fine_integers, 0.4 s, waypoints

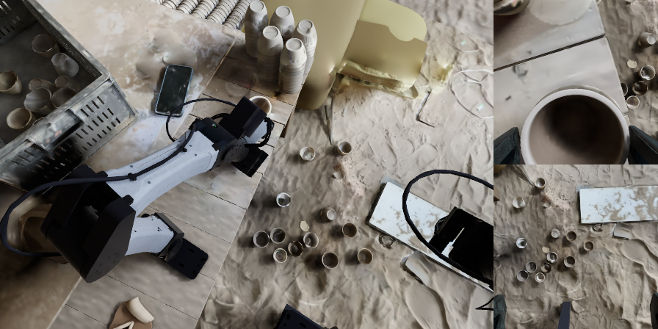R 272 -260 291, 46 -2 -89, -1 -100 1, 98. L 290 167 52, 36 -5 -93, -14 -99 -1, 76. Camera 48 13 785, 28 17 -94, 53 -85 0
27210,-26050,29060,30415,-193,7344,9820,29044,16732,5247,30618,-2247,5689,7571

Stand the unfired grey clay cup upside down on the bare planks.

27213,-26049,29063,30414,-193,7347,9820,29072,16738,5277,30597,-2249,5705,6493
